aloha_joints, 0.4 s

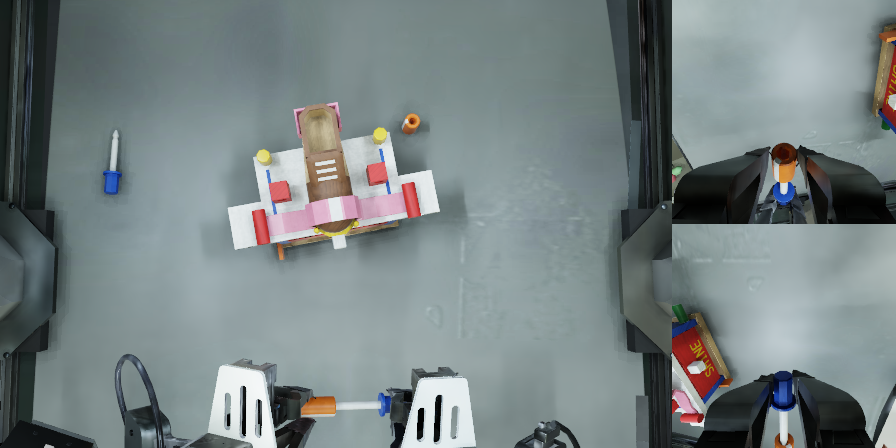R joints 25 10 5 -16 72 -147, -126 -67 150, 21 15 -97, -98 5 -20, 13. L joints -23 6 9 17 59 152, -125 31 169, 12 -36 -92, 99 -3 14, 19. Camera 24 -4 714, 7 0 -100, 0 -100 -1
[-0.409, 0.104, 0.155, 0.302, 1.025, 2.649, 0.30, 0.437, 0.172, 0.096, -0.279, 1.256, -2.565, 0.20]

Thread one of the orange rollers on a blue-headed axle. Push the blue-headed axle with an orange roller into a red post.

[-0.395, 0.146, 0.110, 0.293, 1.029, 2.666, 0.00, 0.437, 0.172, 0.096, -0.279, 1.256, -2.565, 0.00]
